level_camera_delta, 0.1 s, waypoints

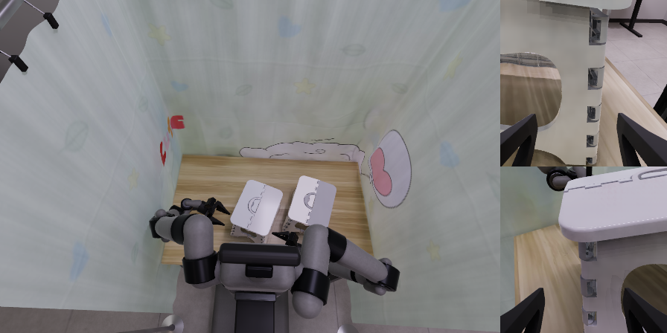R 108 1199 297, -92 10 39, 40 15 90, 57. L -105 1231 403, 90 19 -40, -38 -13 -92, 57. Camera 1350, 1 87 49, 100 -1 0

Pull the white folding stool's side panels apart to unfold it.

R502499502501501500501 L499500500499500499502
